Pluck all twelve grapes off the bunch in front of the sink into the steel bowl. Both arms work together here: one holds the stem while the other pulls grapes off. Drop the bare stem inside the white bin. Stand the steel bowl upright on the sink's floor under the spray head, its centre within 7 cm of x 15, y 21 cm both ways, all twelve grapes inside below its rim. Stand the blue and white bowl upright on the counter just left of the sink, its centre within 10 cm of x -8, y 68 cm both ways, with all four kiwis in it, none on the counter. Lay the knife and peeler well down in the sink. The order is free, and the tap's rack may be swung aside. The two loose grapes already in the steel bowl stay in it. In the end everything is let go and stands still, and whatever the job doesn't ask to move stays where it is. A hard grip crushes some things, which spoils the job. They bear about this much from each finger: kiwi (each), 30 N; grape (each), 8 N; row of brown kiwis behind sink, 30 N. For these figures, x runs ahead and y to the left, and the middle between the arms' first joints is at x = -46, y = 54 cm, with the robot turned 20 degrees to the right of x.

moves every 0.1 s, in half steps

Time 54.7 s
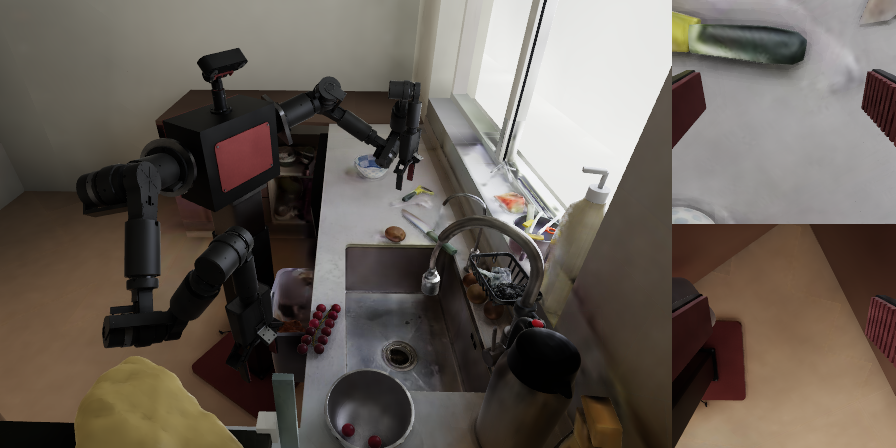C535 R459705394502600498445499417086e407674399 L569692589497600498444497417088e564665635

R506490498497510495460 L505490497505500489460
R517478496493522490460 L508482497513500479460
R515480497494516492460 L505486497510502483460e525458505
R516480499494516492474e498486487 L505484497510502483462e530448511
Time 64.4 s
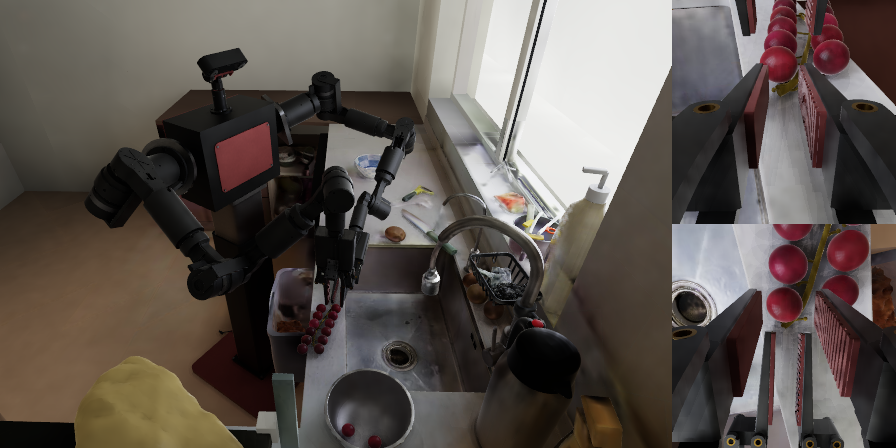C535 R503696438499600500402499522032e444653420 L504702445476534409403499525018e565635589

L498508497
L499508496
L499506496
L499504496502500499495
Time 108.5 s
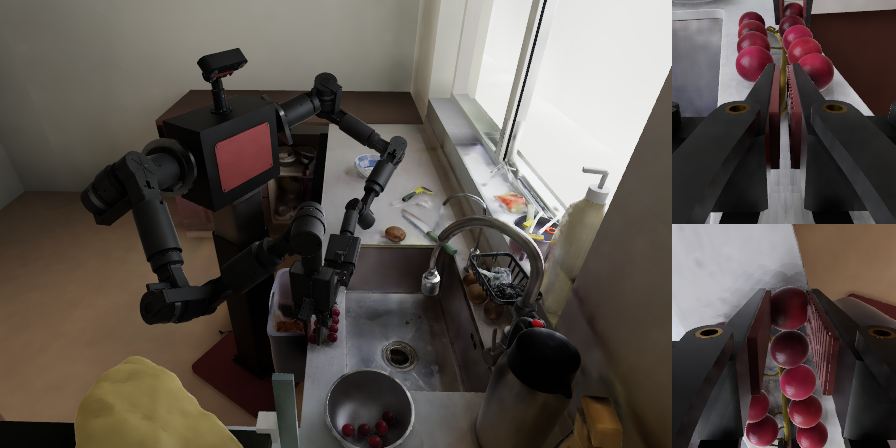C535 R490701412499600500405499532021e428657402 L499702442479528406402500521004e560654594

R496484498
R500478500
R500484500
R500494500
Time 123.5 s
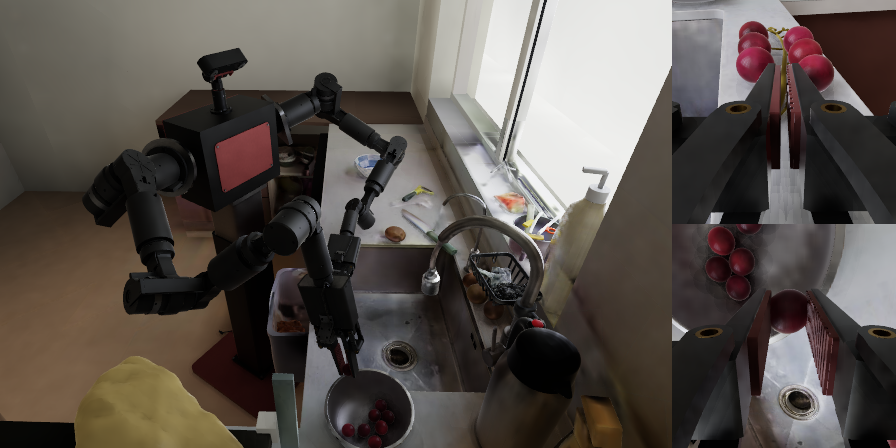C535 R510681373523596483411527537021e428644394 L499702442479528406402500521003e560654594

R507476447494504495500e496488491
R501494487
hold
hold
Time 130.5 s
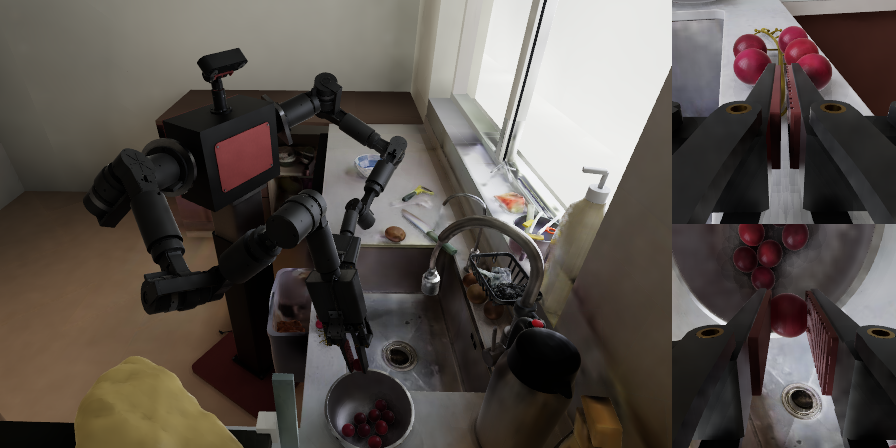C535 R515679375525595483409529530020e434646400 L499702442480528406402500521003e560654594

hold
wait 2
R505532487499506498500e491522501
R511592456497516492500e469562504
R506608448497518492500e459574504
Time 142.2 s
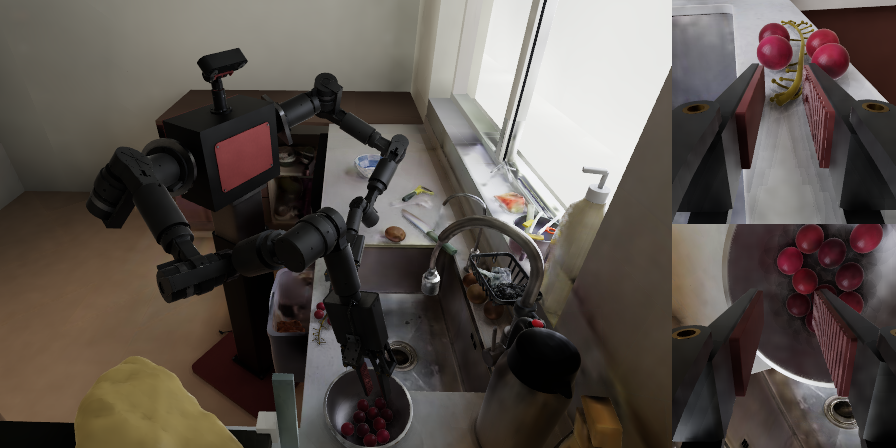C535 R524678361525595483416530545031e442637405 L503703445479529406402500521023e561653597

R499494503
R499494503498498501500
R499494503
R499496503
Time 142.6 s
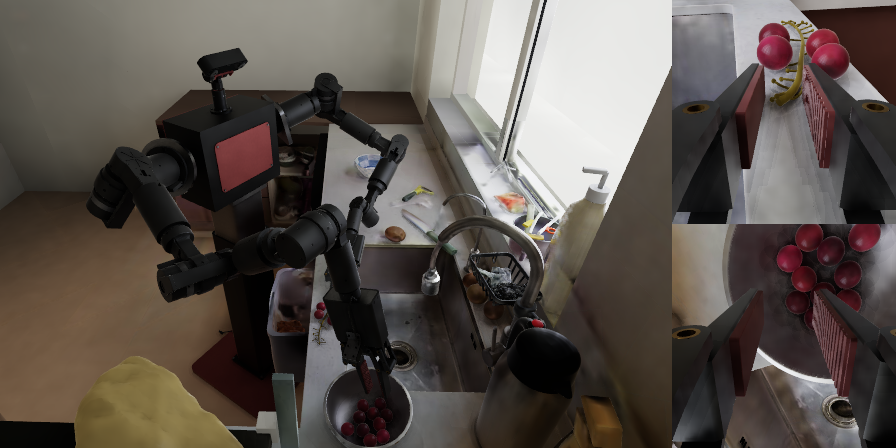C535 R524677361525595483416530545031e442636405 L503703445479529406402500521023e561653597

R499496503
R499496503
R499494503
R498494504501498502500
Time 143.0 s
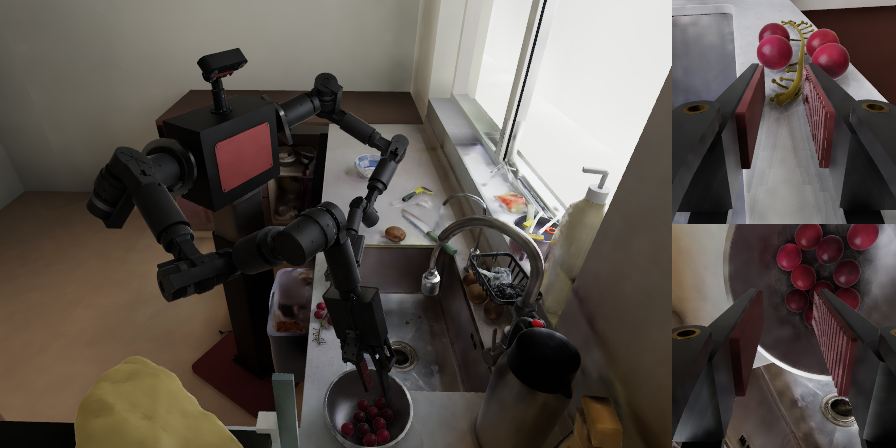C535 R524676362525595483415530544031e442636405 L503703445479529406402500521023e561653597

R499494503
R499496503
hold
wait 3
L500502500500500500493
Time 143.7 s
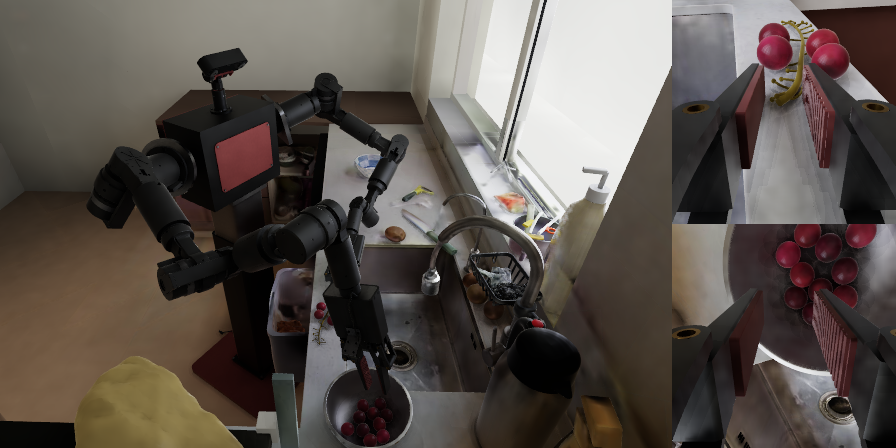C535 R523676362524596484415529544031e443635405 L503703445479529406402500521023e561654597

L500504500500500500493
L500504500500500500494
L500504500500500500495
L500502500500500500495
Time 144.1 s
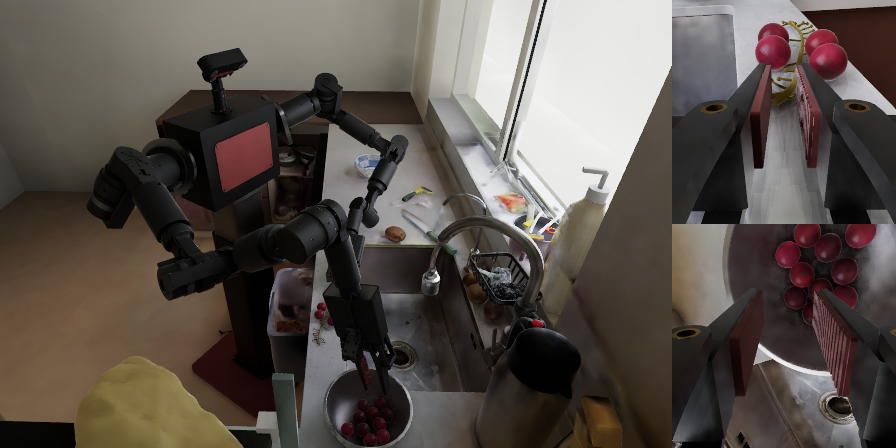C535 R523676362524596484415529544031e443635405 L503703445479528406402500521013e561654597

L500500500501500502486
L500502500501500502489
L500502500500500500494
L500502500500500500495
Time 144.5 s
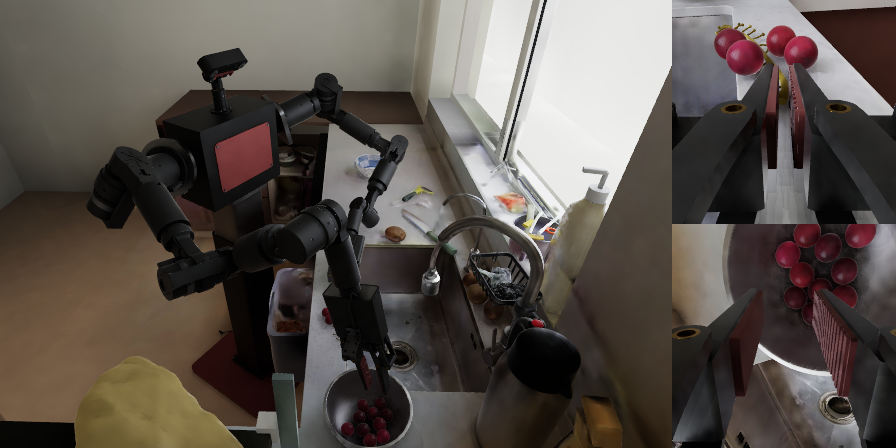C535 R523676362524596484415529544031e443635405 L503703445479528406402500522006e561654597

L500500500500500500495
L500500500500500500495
L500500500
L501498502
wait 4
R502506518499492503500e499504503
R507522568498468508500e502514511
R508542632497440517500e506528523
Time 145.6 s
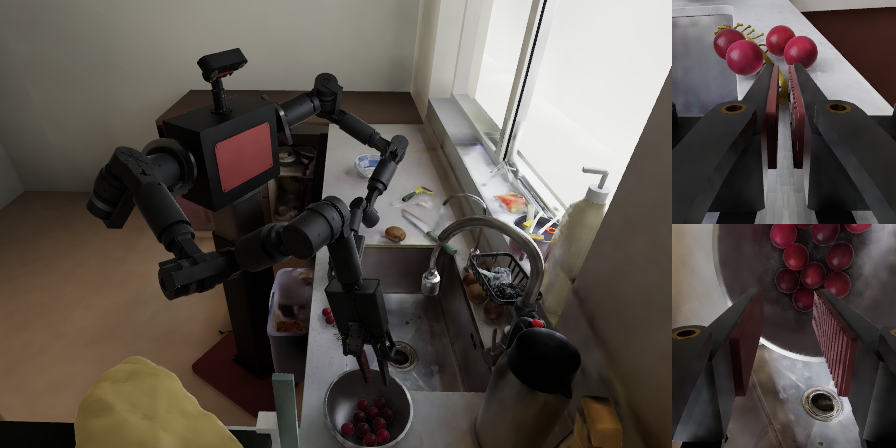C535 R524678371523596486408526529031e443637406 L503703445479528406402500522006e561654597

R497562684498416526500e508536533
R479572710500402529500e509540538
R455574715503400529500e507542539
R439568694502406528500e503540537
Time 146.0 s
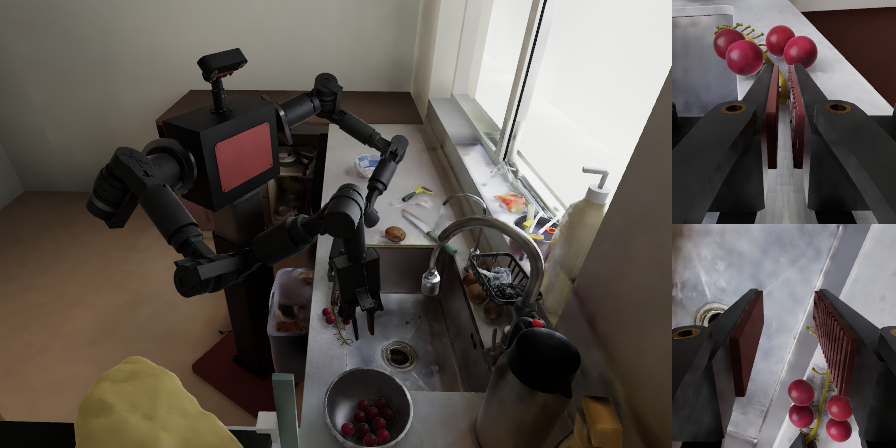C535 R518692412508600498408507462031e444644413 L503703445479528406402500522006e561654597

R436552650501422523500e503530529
R454532592503452515500e501518519
R480514538502482506500e501508509
R496504508
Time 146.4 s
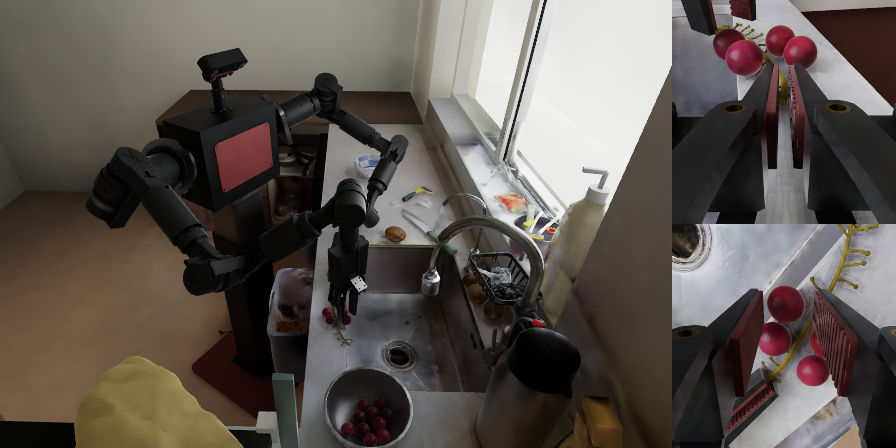C535 R511698428500600500422500437031e444648417 L503703445479528406402500522006e561654597

hold
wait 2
R499512503500498500500
R501522504500496500500
R499518503
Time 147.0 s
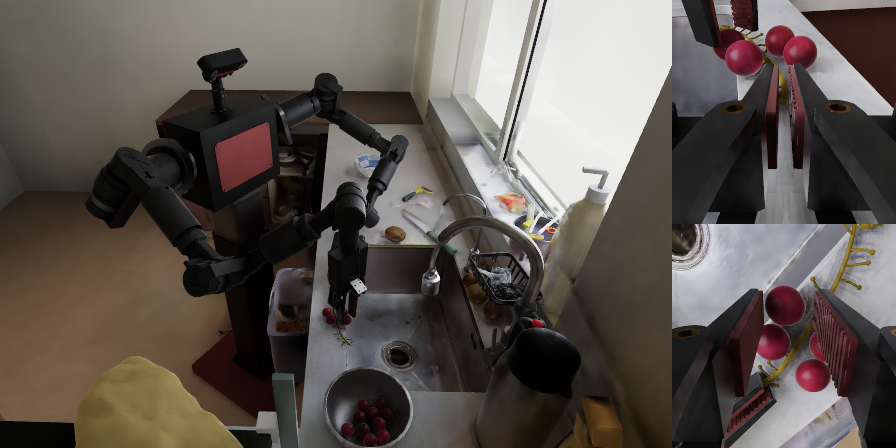C535 R510700429499600500423500436031e444650417 L503703445479528406402500522006e561654597

R500518500500498500496
R500520500
R498518501
R498510501500500500492
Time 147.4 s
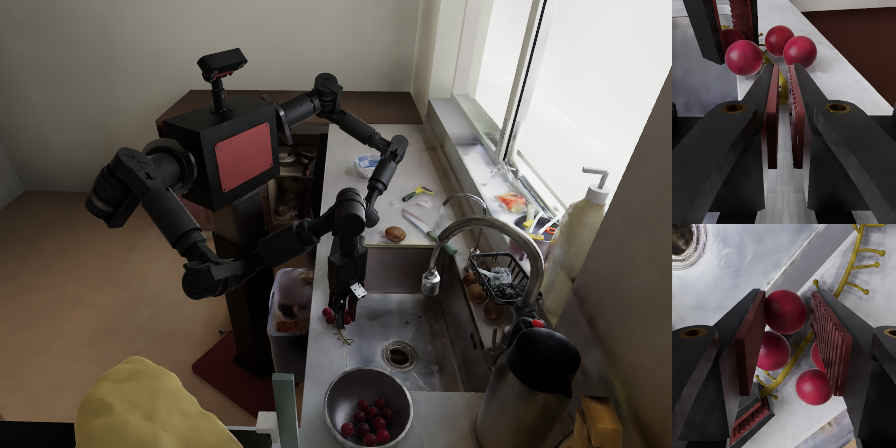C535 R510703429499600500424500435027e443651417 L503703445479528406402500522005e561654597

R500504500500500500493
R508500504500500500494
R513500508
R514498507
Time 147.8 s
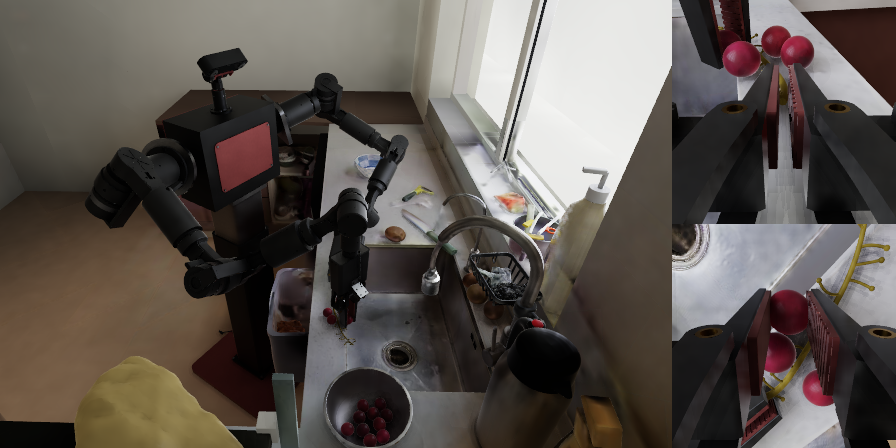C535 R512704430499600500424500435021e444651418 L503702445479528406402500522005e561654597

R513496505
R509498506
R512490507
R514480507
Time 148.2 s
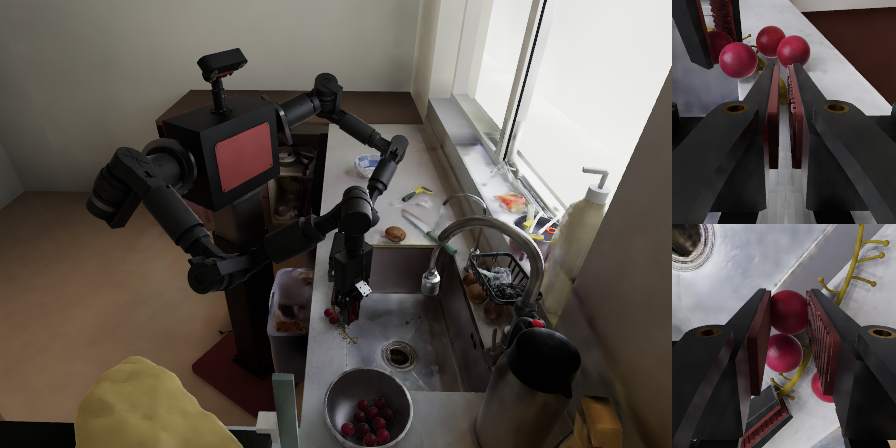C535 R514702431499600500424499435021e445649419 L503702445479528406402500521005e561654597

R512482507
R505482504
R501480502
R500486500
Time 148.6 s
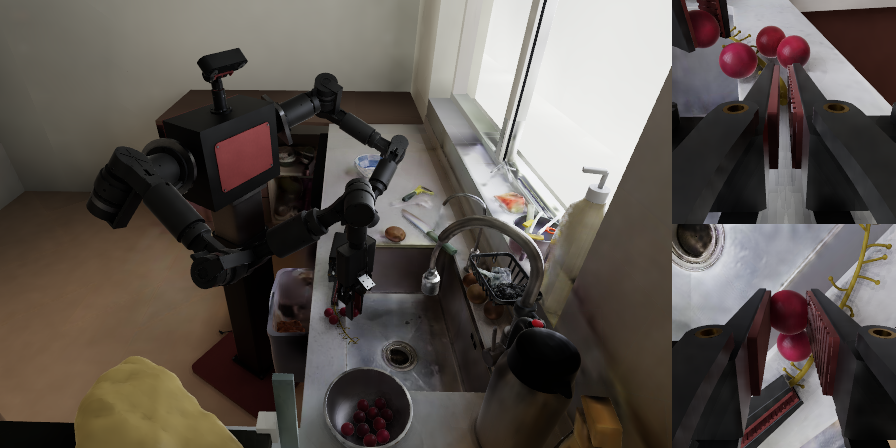C535 R515699432500600500424500435021e447646420 L503702445479528406402500521005e561654597

R500494500
hold
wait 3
R518492466499514496500e499492491
R553466379498550482500e493478468
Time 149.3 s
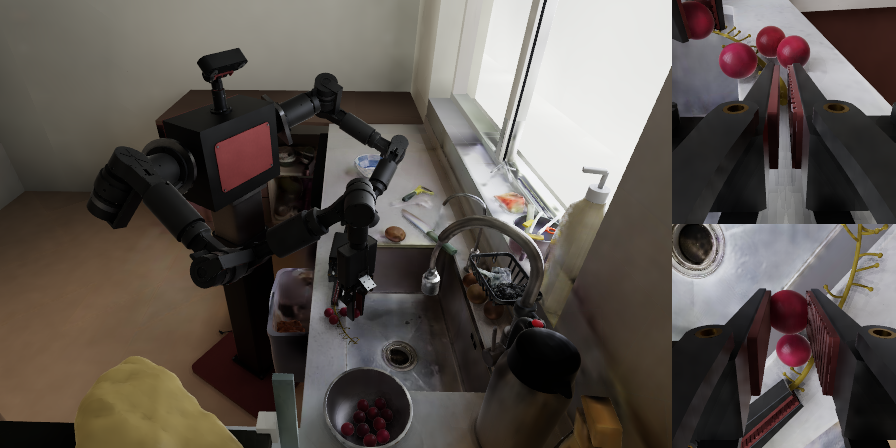C535 R518697426502600500419502442021e447645418 L503702445479528406402500521005e561654597

R576434274495586467500e485462442
R562410208492602460500e478452428
R528408217492594464500e474450433
R501434303496562476500e481464455
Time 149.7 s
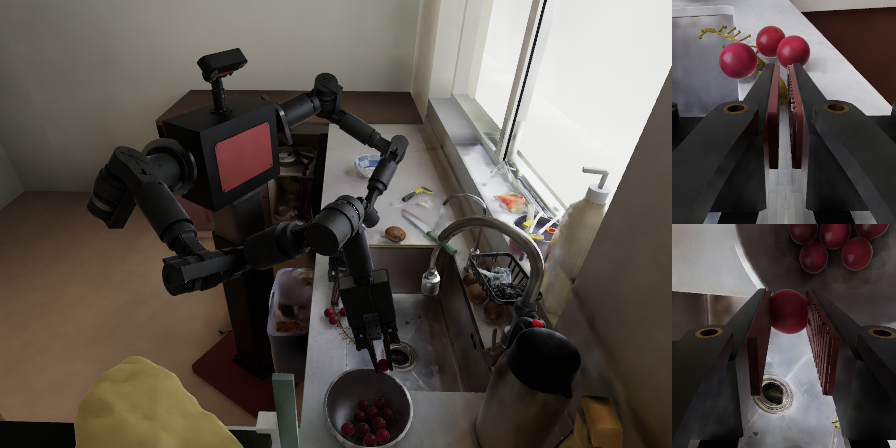C535 R528681374523596486403524501021e443637407 L503702445479528406402500521005e561654597

R495470414498524489500e491484480
R498494482
hold
hold
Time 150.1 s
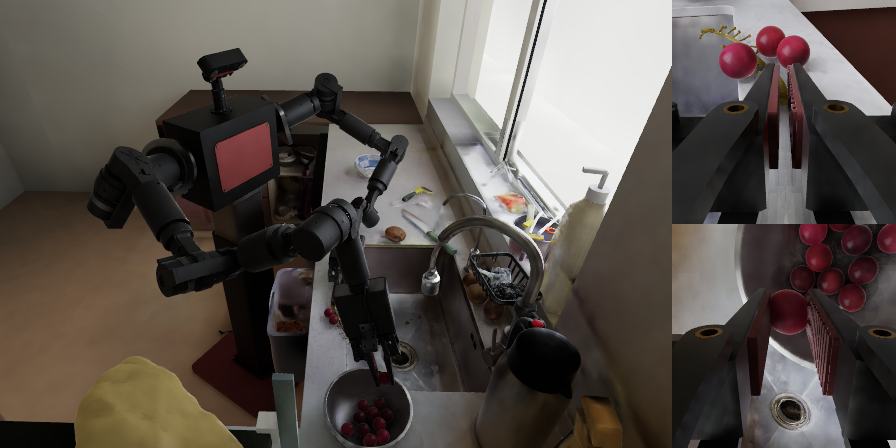C535 R528679368525595484404526507021e442636405 L503702445479528406402500521005e561654597

hold
R508532476501510497500e496514501
R516592428499526491500e486546500
R512608419498528489500e480556499
R500566457499514496500e487534499
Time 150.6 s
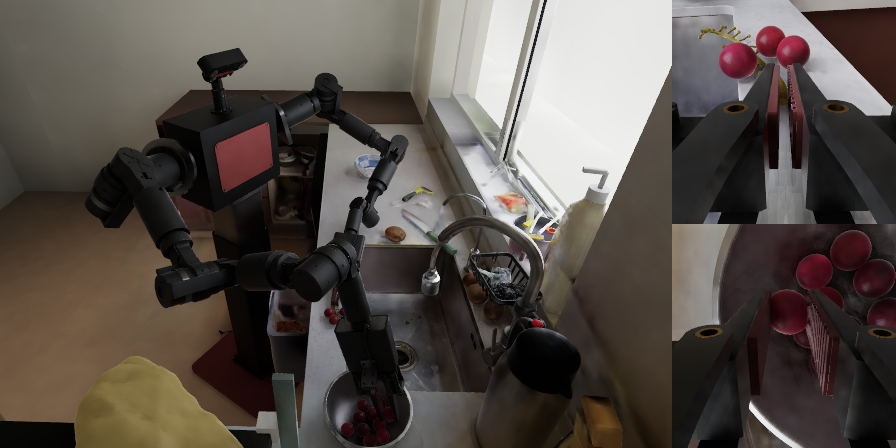C535 R530694357527594479407531521021e440642405 L503702445479528406402500521005e561654597

R498518489
hold
hold
hold
hold
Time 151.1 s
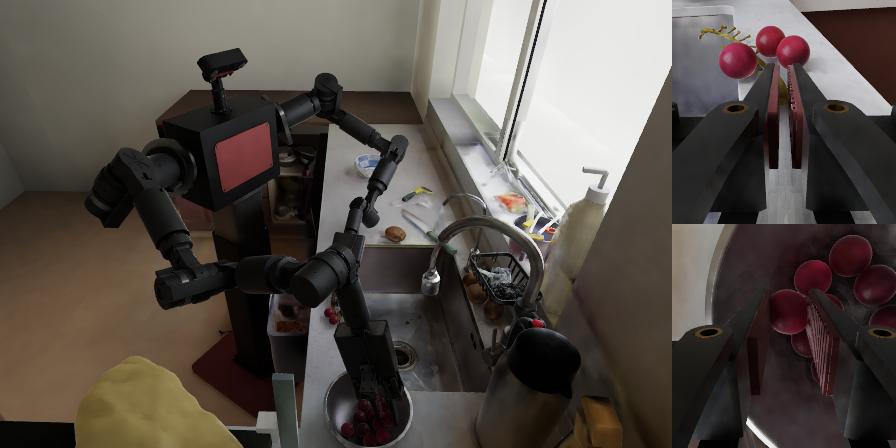C535 R530694356527594479408531521021e439643405 L503702445479528406402500521005e561654597

R500498500500500500513
R500498500500500500513
R500498500500500500511
hold
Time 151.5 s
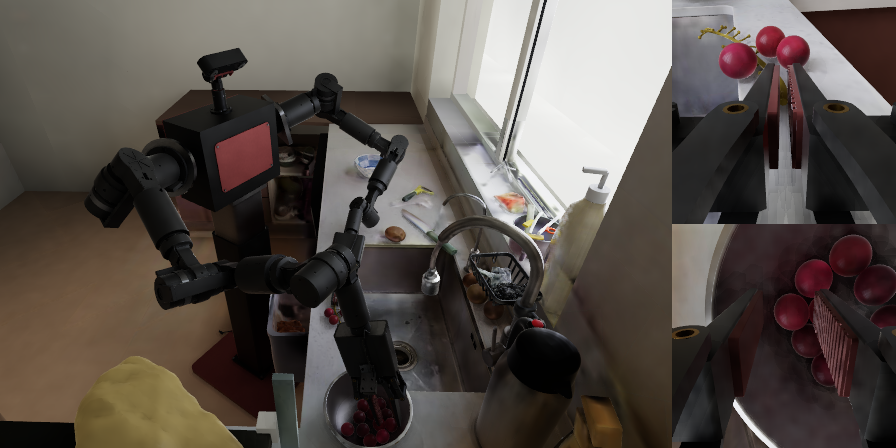C535 R530694356527594479408531521031e439643405 L503702445479528406402500521005e561654597

hold
hold
hold
R497480514501498502500e504490499
R487438545503496505500e509470499
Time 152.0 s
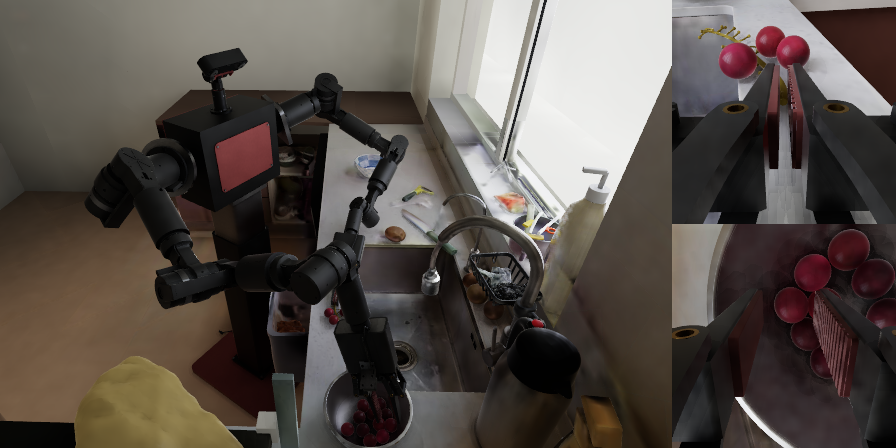C535 R529691359526595481407530521031e440642405 L503702445479528406402500521005e561654597

R477406569505494507500e513458498
R478416556503494505500e512462499
R488460525e504480499
R497490507
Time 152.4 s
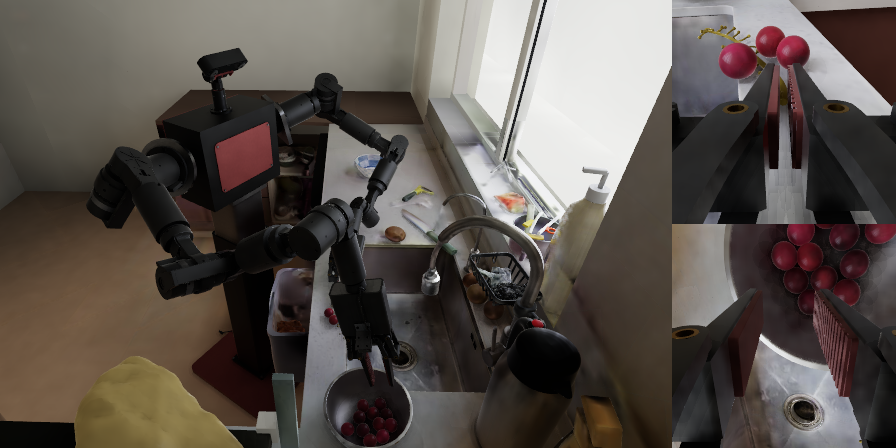C535 R526679368524595483406527518031e442637405 L503702445479528406402500521005e561654597

hold
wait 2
R498510528502498503500e502506506
R486534604508492509500e502528518
R463560690515482519500e503554532
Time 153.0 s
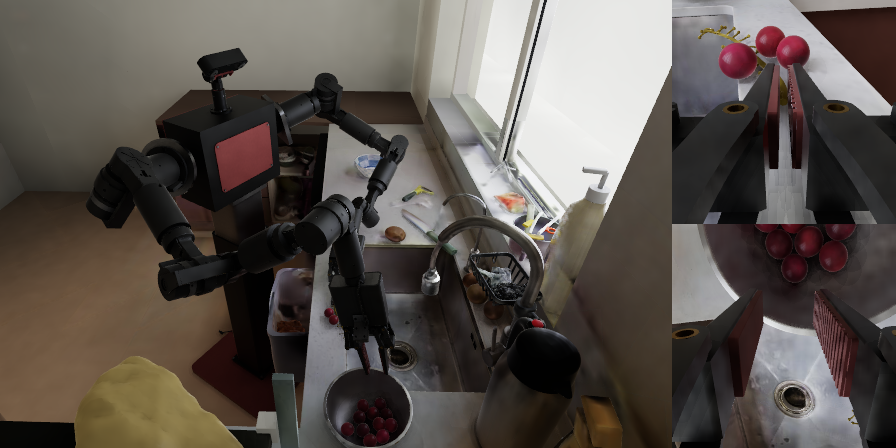C535 R524683381520597488404522517031e441641407 L503702445479528406402500521005e561654597

R428580743516474528500e502570545
R397578747516470530500e498574550
R386564706513472530500e494566545
R415540628506480520500e494542531
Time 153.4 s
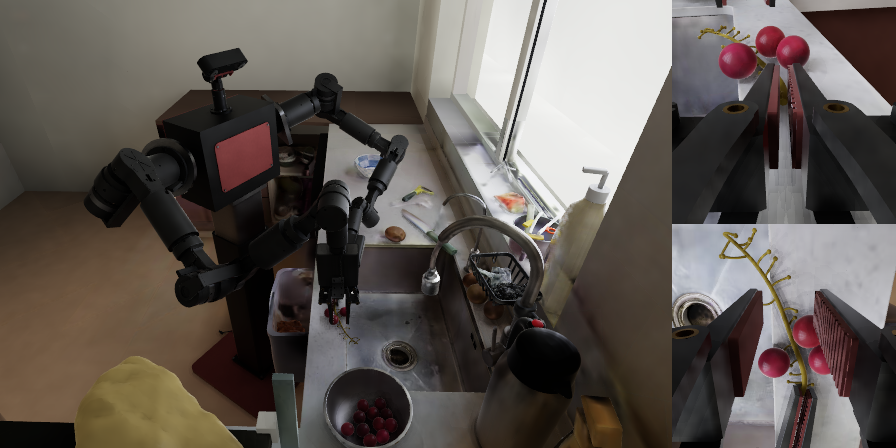C535 R504696425501600500400501501031e441653415 L503702445479528406402500521005e561654597

R463516552501490509500e497518514
R492504510
hold
hold
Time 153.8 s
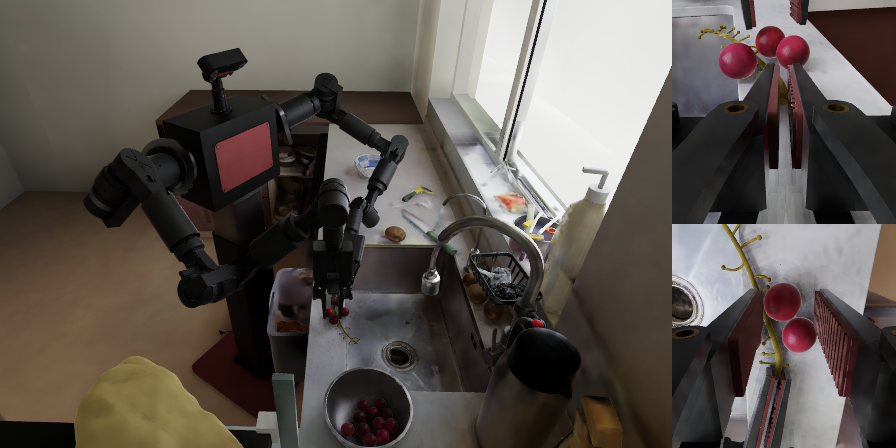C535 R501698429499600500400499499031e441655416 L503702445479528406402500521005e561654597

hold
R502506499500496500500
R503514501500492500500
R503516501500492500500
R503518501500492500500
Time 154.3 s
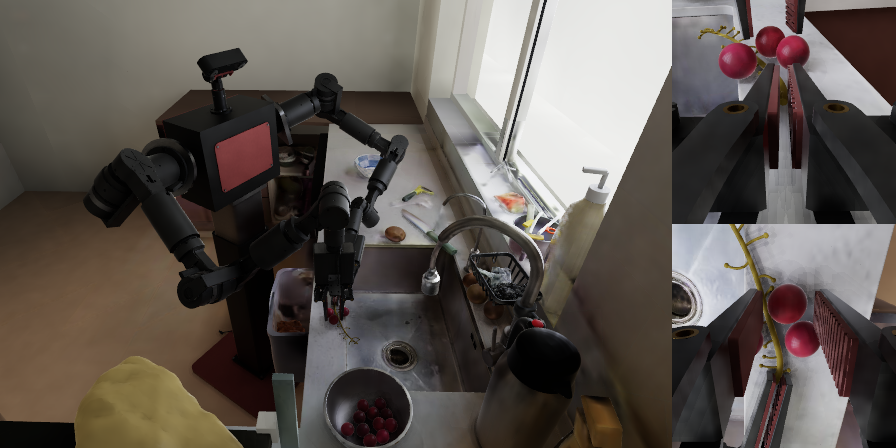C535 R502700429499600500400499494031e440656416 L503702445479528406402500521005e561654597

R503520501500494500495
R500522500500498500495
R500518500
R500510500500500500492
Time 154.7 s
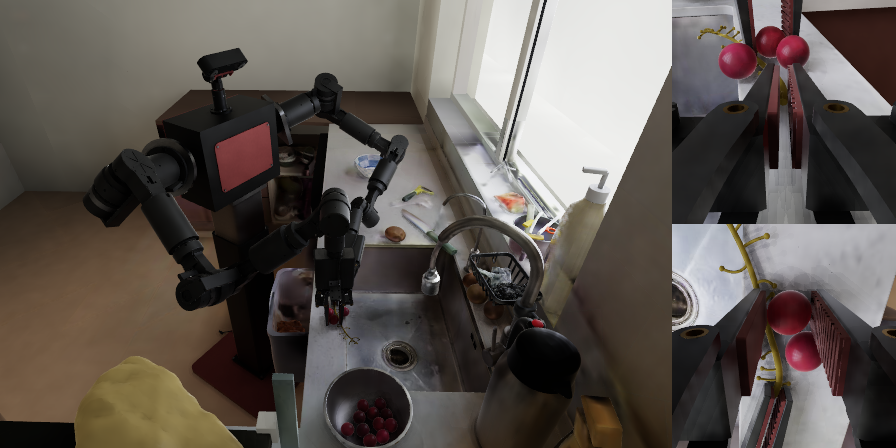C535 R502703429499600500400499492026e439657416 L503702445479528406402500521005e561654597

R500504500500500500493
R493502497500500500495
R485500496
R484498494
